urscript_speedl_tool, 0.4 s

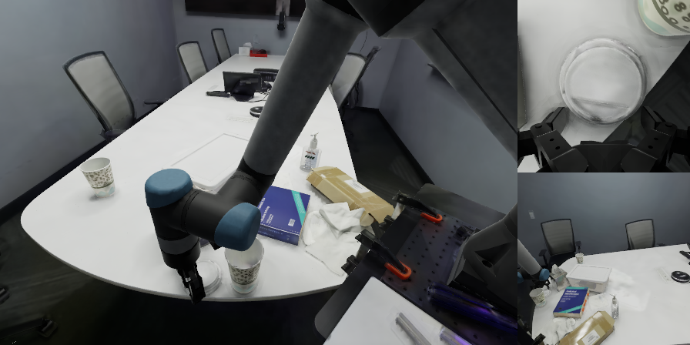R -140 539 326, 0 100 0, 58 0 -82, 85. Camera 548, 2 56 83, 100 -4 0

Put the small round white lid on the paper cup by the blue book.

speedl(in_tool([0.011, -0.001, 0.000, 0.00, 0.00, 0.00]), a=5)
rq_move(1)
